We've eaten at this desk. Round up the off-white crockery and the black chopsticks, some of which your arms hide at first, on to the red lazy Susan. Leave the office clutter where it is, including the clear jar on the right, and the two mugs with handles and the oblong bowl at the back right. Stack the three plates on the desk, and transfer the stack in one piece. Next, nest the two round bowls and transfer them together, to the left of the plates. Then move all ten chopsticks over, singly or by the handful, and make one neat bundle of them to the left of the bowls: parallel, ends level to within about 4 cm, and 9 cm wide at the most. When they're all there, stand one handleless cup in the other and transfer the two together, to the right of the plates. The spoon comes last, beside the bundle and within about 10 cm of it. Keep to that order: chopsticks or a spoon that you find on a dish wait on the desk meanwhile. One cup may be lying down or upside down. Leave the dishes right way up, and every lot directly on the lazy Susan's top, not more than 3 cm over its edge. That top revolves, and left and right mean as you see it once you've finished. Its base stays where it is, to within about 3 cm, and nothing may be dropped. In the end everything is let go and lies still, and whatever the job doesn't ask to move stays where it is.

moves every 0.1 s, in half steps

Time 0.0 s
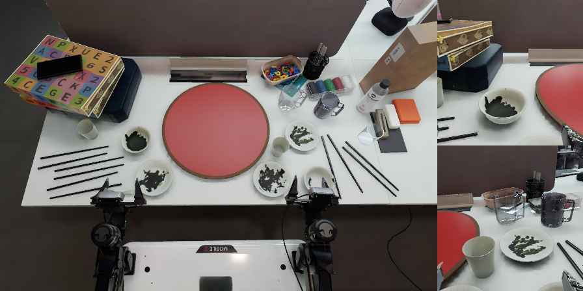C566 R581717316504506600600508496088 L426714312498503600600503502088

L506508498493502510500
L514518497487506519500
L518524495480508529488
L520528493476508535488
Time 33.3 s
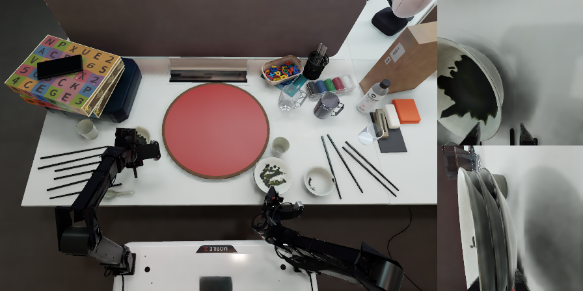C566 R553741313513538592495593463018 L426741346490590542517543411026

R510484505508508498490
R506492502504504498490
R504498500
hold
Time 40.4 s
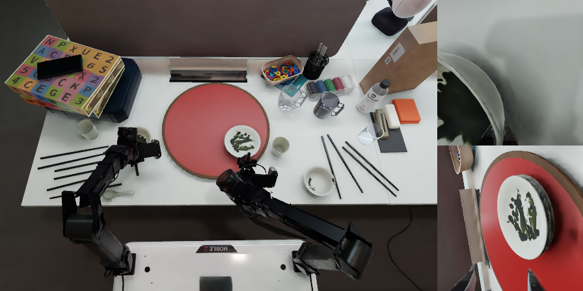C566 R528720332514555582491583446037 L424749350490591541518542411006

L500456502506500500495
L500452506508500500495
L500466506506500500495
L500482504
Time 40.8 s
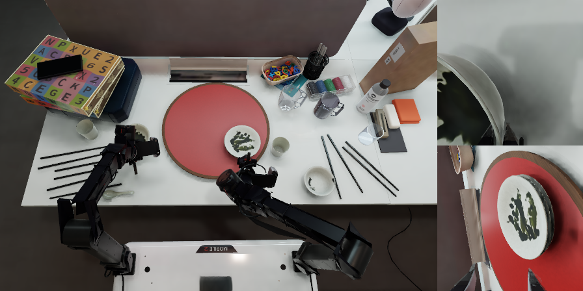C566 R528720332514555582491584446037 L425743350490590542518544412006

L500490504
L500490506
L500490506
L500488506
L500490506
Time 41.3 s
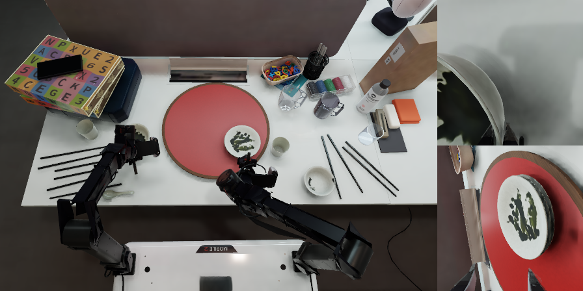C566 R528720332514555582491584446037 L425743350490590543518544412006

L500494504
hold
hold
R520508493496504502500 L518492493502506502495
R539514486492510504500 L539488484502512502495
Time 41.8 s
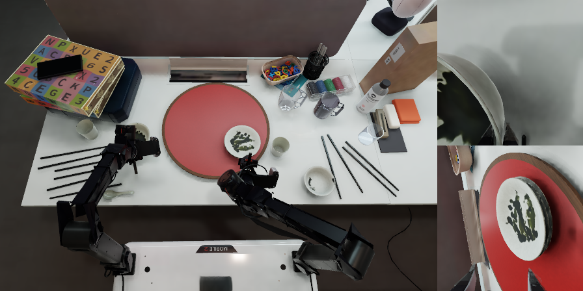C566 R530721331515556581489583445037 L427741350490589544516545412006

R557522481486514505500 L557486475500518500495
R567526476484516507500 L562486467498518500495
R570528474482516507495 L564490464498520500495
R570528474484516507495 L566494466498520500495
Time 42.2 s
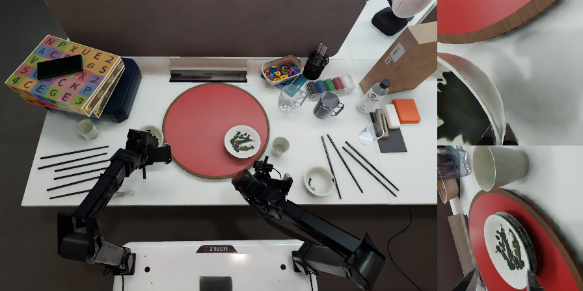C566 R542724328520564574480577439034 L440738345497589546504546412006

R568530474482516507495 L566500466496520502495
R570528474482516507500 L566502466496518502495
R568528474482516507500 L564504466498518502495
R568528472482516505500 L562504465498518500495
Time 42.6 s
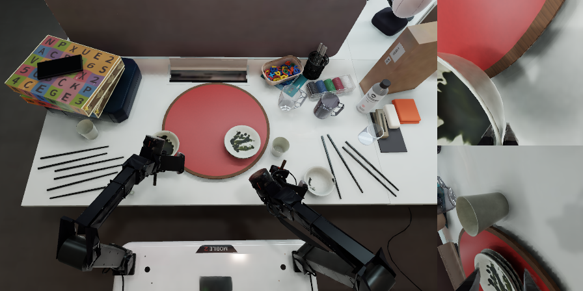C566 R556729323524572565469569434031 L453737339503589546491546412006

R568528472482516505495 L564504466498518500495
R568528472482516505495 L566502468498518500495
R566528472482514507500 L564504466498518502495
R566528472482512507500 L564504466498518502495
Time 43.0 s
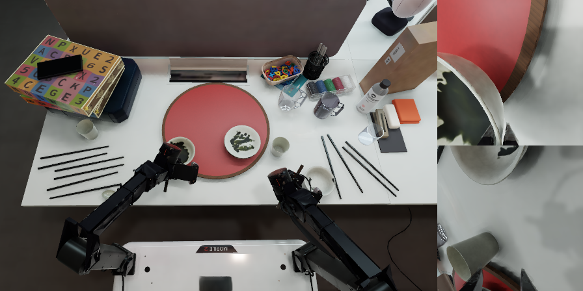C566 R569733319527580554458560432027 L467737333510589545479546414006

R559526475482510505500 L562502467500516502495
R551524477484510503500 L564502468500516502495
R543520480486508503500 L564502470498516500495
R539518482488508503500 L564504470498518500495
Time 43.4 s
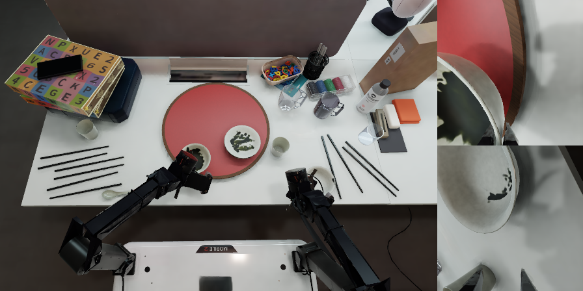C566 R579737315529584545451553431027 L480736327516589543468546417006

R533516484488506503500 L564506470498518502495
R527514483490504503500 L566506470498518502495
R523512487492504504500 L566506470498518502495
R519512489492504502500 L564506470498518502495
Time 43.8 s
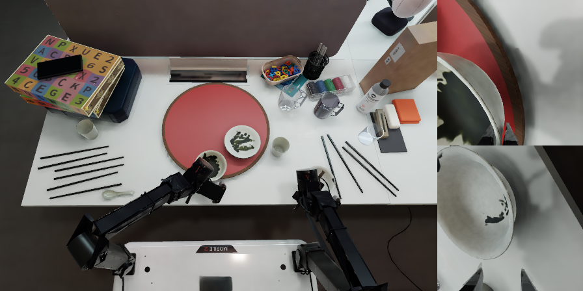C566 R585739313529587540446549431027 L493736321522589540456546423006

R517510489492502502500 L564506470500516502495
R515510489492502502500 L566506470500518502495
R513510491492502502500 L566506470500518502495
R513508491494502502500 L564506470500518502495
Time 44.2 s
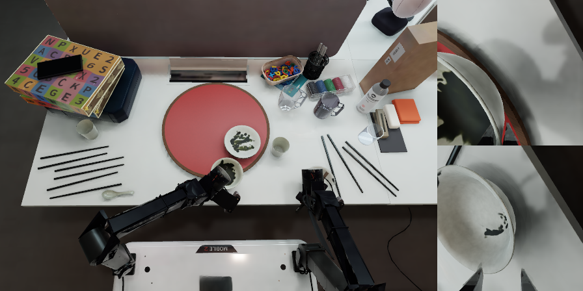C566 R588740312529588537445547431027 L507737315527589538447546429006

R513508491494502502500 L564510470500518502495
R513508491494502502500 L564514470498518502495
R511508491494502502500 L560524473498518502495
R511508491494502502500 L558530473500518502495
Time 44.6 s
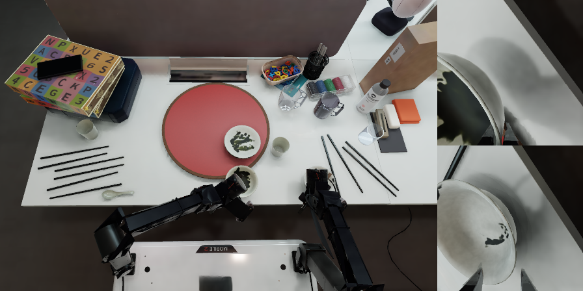C566 R590741311529589535443545432027 L519739309530589534439545435006

R504508492 L549532477500516502495
R500506494 L545528482500514500495
R498504496 L529528492500508500495
R498504496 L516532497
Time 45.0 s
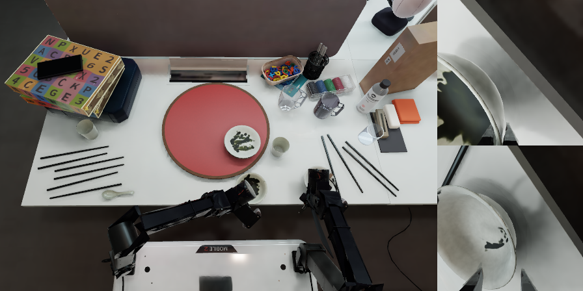C566 R591741311529589534442545432027 L527744306533589531434545440006

R498504496 L506532498
R498504496 L500534500
R498502498 L500522500
L500512500
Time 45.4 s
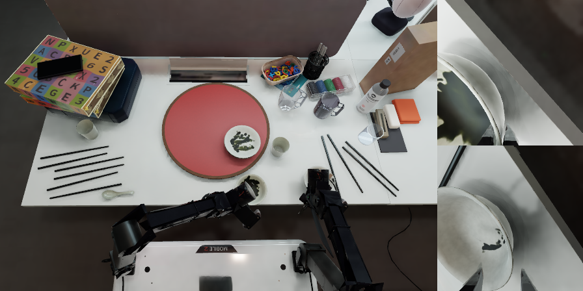C566 R591742311528590533442544431027 L527748306533589531434545440006

L500506500500500500514
L498506500500500500511
L496506500500500502508
L494508498
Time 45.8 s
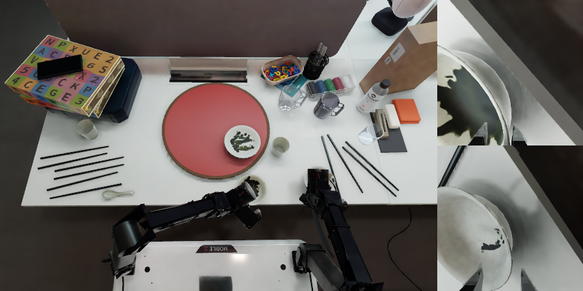C566 R591742311528590533443544431027 L528748306534589532434546441016

L488492491
L483476487
L477454483
L473440480
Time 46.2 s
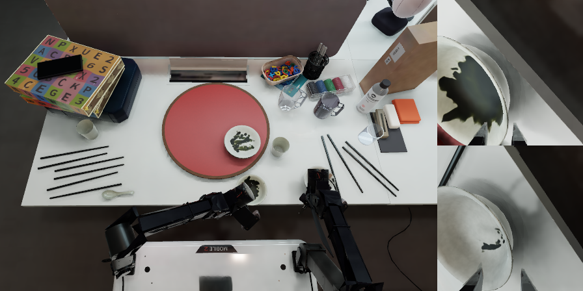C566 R591741311528590533443544431027 L525742304533589532433546441016

L471436480
L473438482
L475446487
L479460489
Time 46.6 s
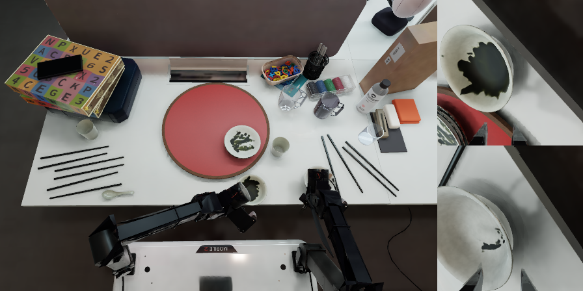C566 R591741311528590533443544431027 L521731301533589532433546442016

L482468491
L486472493
L488476493
L490480495
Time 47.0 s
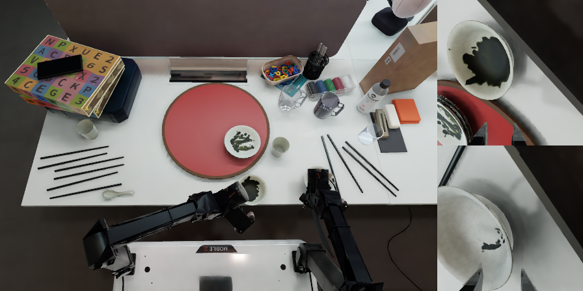C566 R591741311528590533443544431027 L519726300533589532433546442016

L490482495
L492484496
L492484496
L492484496
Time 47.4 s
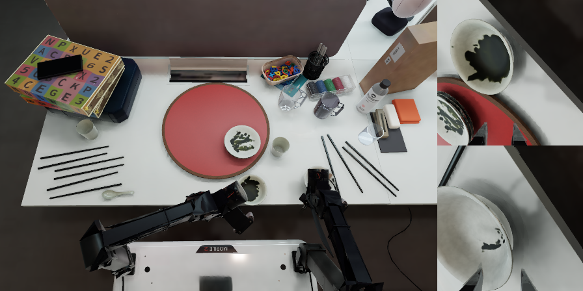C566 R591741311528590533443544431027 L517723300533589531433545442016

L494486498
L496492498
L498498500
L498498500
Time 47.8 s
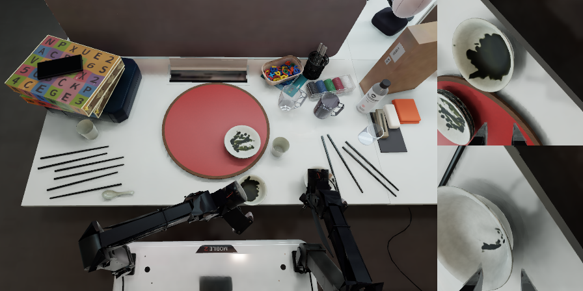C566 R591741311528590533443544431027 L517721299533589531433545441016

hold
R500514502
R500526504
R502534508
R505532512
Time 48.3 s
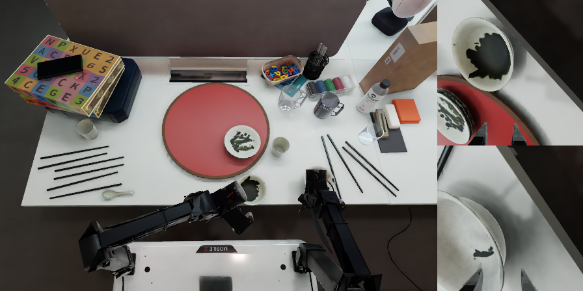C566 R591746311528590532442543430027 L517721299532589531433545441016

R507526514
R507522512
R504512508
R502504504
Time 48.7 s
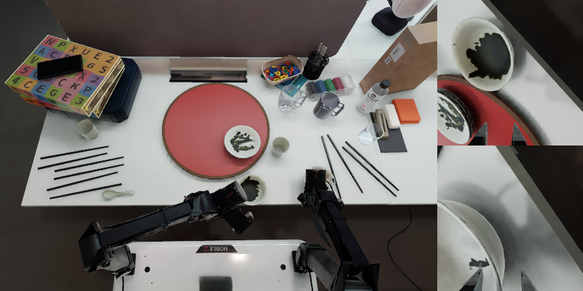C566 R592750313528590533442543431027 L517721299532589531433545441016

R500500502502498500473
R500500500500498500473
R502500500500500500486
R502502500500500500495
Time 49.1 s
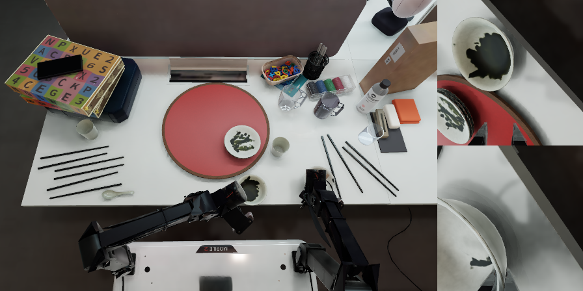C566 R592749313528590533442543431006 L517721299532589531433545441016

R500486500502500498495
R500472500502500498495
R502460500504500496495
R504456504506500494495
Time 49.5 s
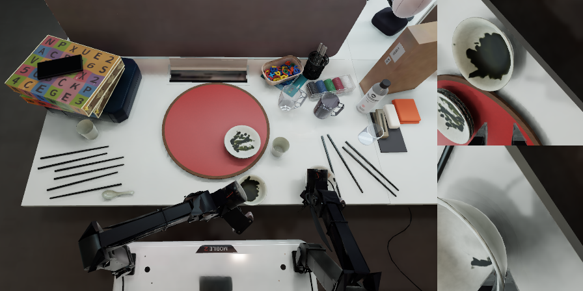C566 R591745312528590534443544431006 L517721299532589531433545441016

R504470502504502494495
R506486502
R506494502
R506492504
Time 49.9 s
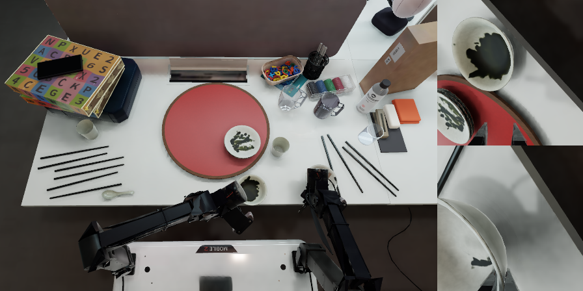C566 R591743312529589535444545431006 L517721299532589531433545441016

R506492504
R506492504
R504494504
R502496504
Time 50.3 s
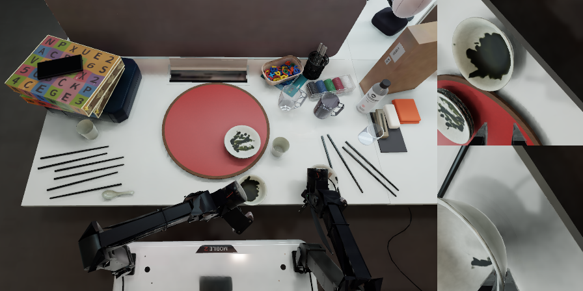C566 R592743313530589535443546432006 L517721299532589531433545441016

hold
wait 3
R480494497500488500495 L486502503496490498500
R458488492500476500495 L472504506492478498500
R439484485498464502495 L459508510488466497511
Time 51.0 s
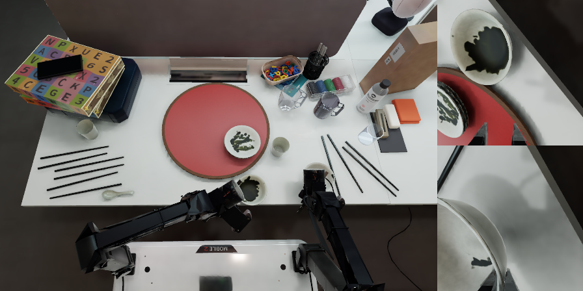C566 R587740313527588539450548428006 L514721300531590532439545434019

R431484480496460502495 L453510509488460497511
R427484478496456502495 L449510511488458497514
R427484480496456500495 L449510511488458495509
R429484480496456500495 L449512511488458495513
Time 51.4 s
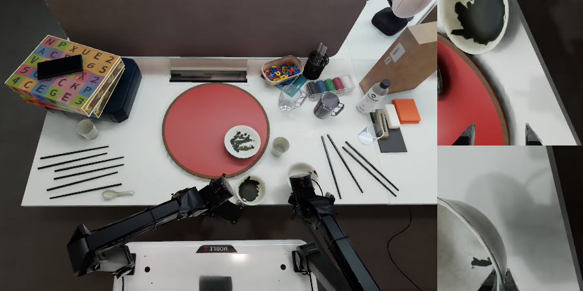C566 R573736309515588545472547416006 L504722302525591533460541418036

R429482480496458500495 L451510509488458495509
R429484480496458500495 L451510511488458497512
R431484480498458500495 L449510511488456497508
R437488480498462500495 L449512509490456497510
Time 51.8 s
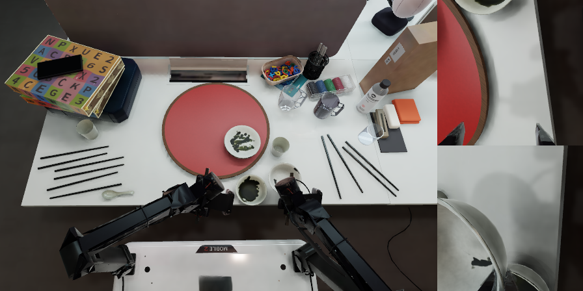C566 R560733306503588547495547412006 L495723304519593533485536408051

R443492483496466500495 L451510509490458495507
R451496485496470500495 L455510510492462496505
R457500486496472500495 L458510508492464498500
R463502488498476500495 L464510506494470498500
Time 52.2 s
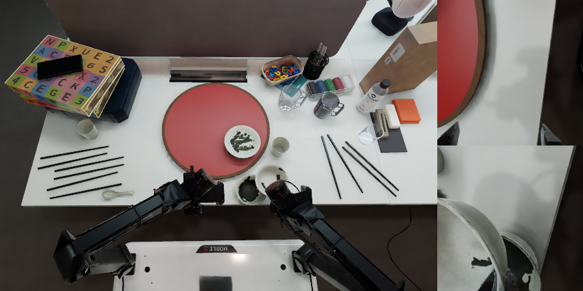C566 R551732304495589546512547412006 L487724306514594532508531405057

R465504490498478502495 L466510506494472498500
R468504492498482502495 L472508504494476500500
R470504494498484502495 L476506503496480500500
R476504495500486502495 L478506503496484500500
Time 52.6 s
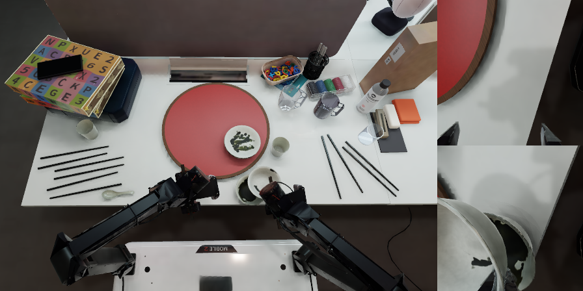C566 R546732302490589545521546414006 L482725307511594532522529407057

R478504495500488502495 L480506503496484500500
R480508495500488502495 L482508503496486500500
R482510495498488500495 L482508501496486500500
R482510495498488500495 L482506501498486500500
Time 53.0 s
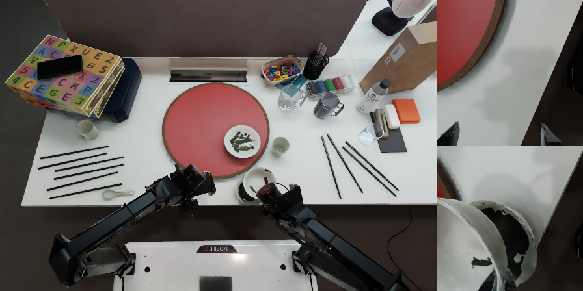C566 R543733302488588545526547415006 L479725307509595531531527409057

R482508493498490502495 L484506501498488502500
R482508493498490502495 L484508503498488502500
R484508493498490502495 L484508503498490502500
R490506495498492502495 L488506501498494502500
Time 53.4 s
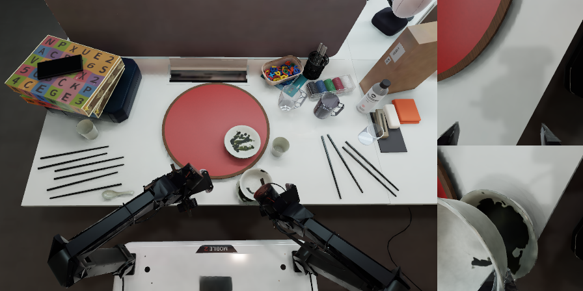C566 R541734301485588544529547417006 L477726308507595531537527411057

R494506496 L494504500
R496506496 L496504498
R496504496 L498504498
R496504498 L498504500
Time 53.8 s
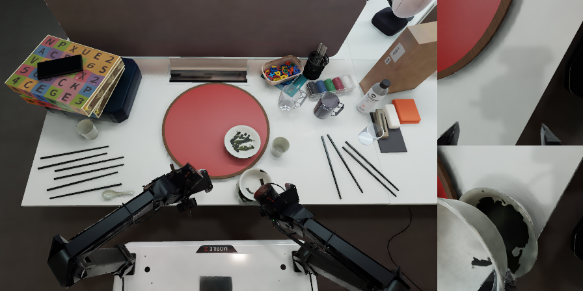C566 R541734301485588544530547417006 L476726308507595531538526411057

R496504496 L498504500
R498502498 L498504500
hold
hold
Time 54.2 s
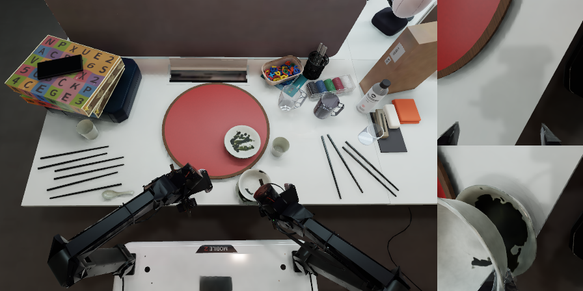C566 R540734301484589543531546417006 L476726308506595531538526411057

hold
hold
R498510498
R494520496
R494526496
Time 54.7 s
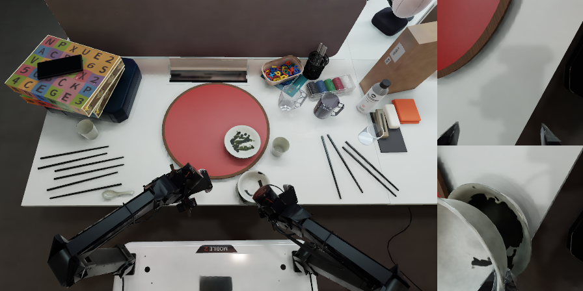C566 R540737300484589543532546417006 L476726308506595531538526411057

R496528500
R500528504
R500530504
R500526506
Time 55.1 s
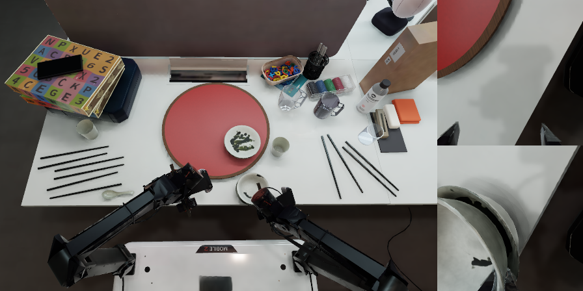C566 R540743300484589542532545417006 L476726308506595531538526411057

R498522506
R498512504
R500502504
R502500502500502498514
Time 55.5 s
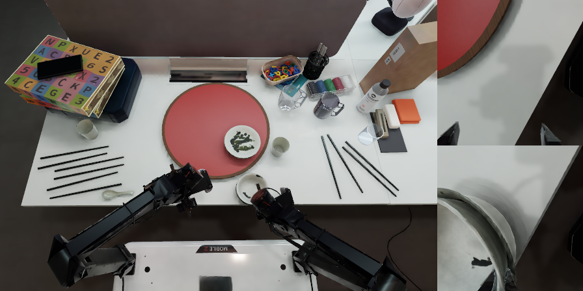C566 R539745300483589543531546417007 L476726308506595531538526411057

R502500500500502498508
hold
R504504494
R507486486
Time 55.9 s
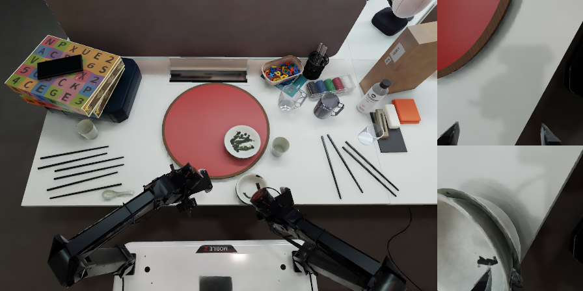C566 R539744300484588544531547417013 L476726308506595531538526411057

R509470478
R511464479
R511468481498502498500
R509486484494502496514
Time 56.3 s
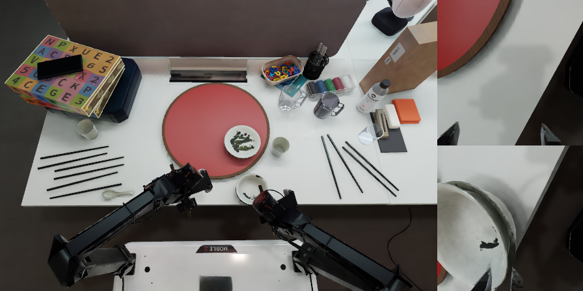C566 R540738297484589543531546417016 L476726308506595531538526411057

R507500490492502496514
R504504496494500498508
hold
hold
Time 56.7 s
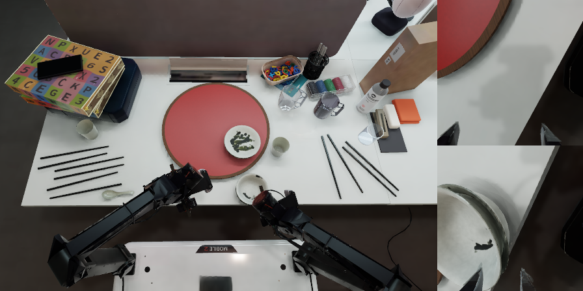C566 R541739296486590540531543415026 L476726308506595531538526411057

hold
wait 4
R498514506
R497530510
R493540516
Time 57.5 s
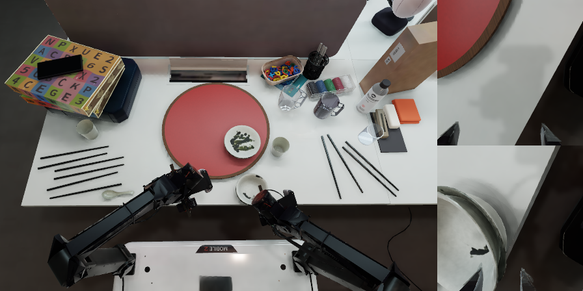C566 R541742297486591539532542415026 L476726308506595531538526411057

R491540520
R489534519
R491530516
R493516510
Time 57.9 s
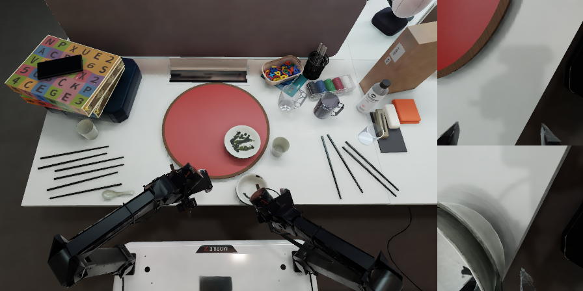C566 R540749300486591539532542415026 L476726308506595531538526411057

R496506506
R498500502502502502473
R500500500502502500473
R500502498500500500486
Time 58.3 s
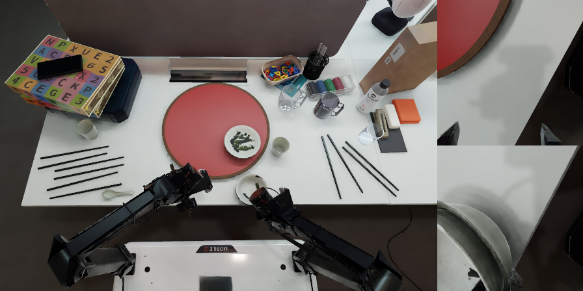C566 R539748301485590541530544415013 L476726308506595531538526411057

R502504496498500500487
R502484496502500500488
R502464496506500502488
R500448500510500505490
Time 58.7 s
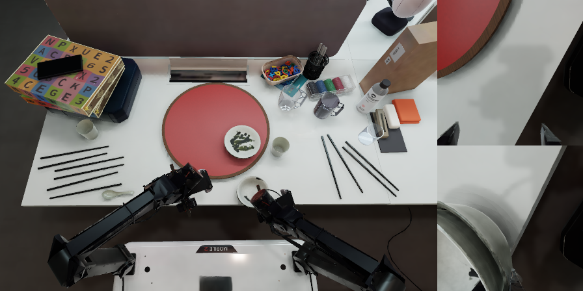C566 R541746298485591540532542415012 L476726308506595531538526411057

R493436512516502507490
R493452518516504505490
R497474516510504503490
R497484514508504502490
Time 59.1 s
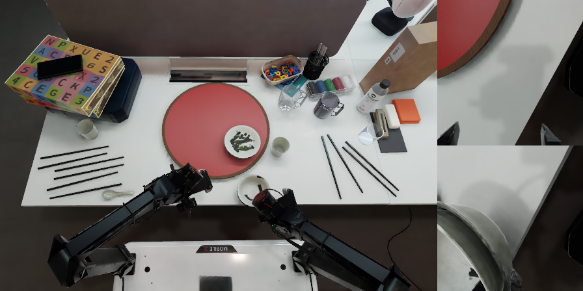C566 R540741298484589542532545417012 L476726308506595531538526411057

R495484516508504504490
R493482518510504505490
R493482516510502505490
R493486516508502504490
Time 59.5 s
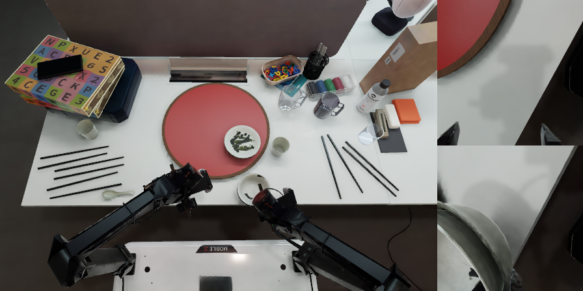C566 R540740299484588544531547417012 L476726308506595531538526411057

R495492510
R498496506
hold
hold
R491488520 L486502503502486498500
